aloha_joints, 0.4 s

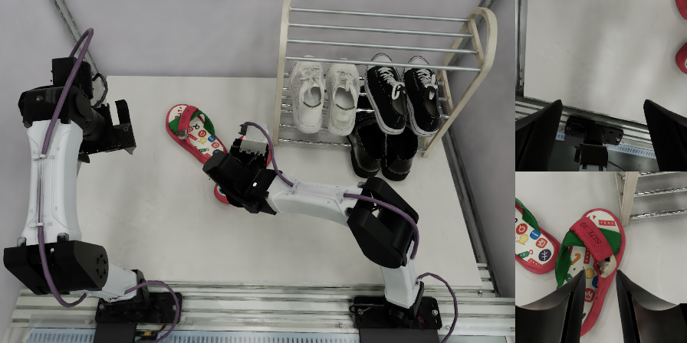R joints 60 114 83 -14 61 44, 351 46 159, 93 -12 -35, -14 -99 -5, 30. L joints 7 83 97 -80 -5 -7, 278 357 281, 41 12 -90, 27 -96 -1, 86. Camera -170 26 975, 50 1 -86, 2 -100 0
[0.123, 1.451, 1.700, -1.394, -0.082, -0.117, 0.99, 1.055, 1.994, 1.453, -0.246, 1.061, 0.772, 0.34]

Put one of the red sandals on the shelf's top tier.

[0.123, 1.451, 1.700, -1.394, -0.082, -0.117, 1.00, 1.108, 2.234, 1.713, -0.382, 1.193, 0.892, 0.42]
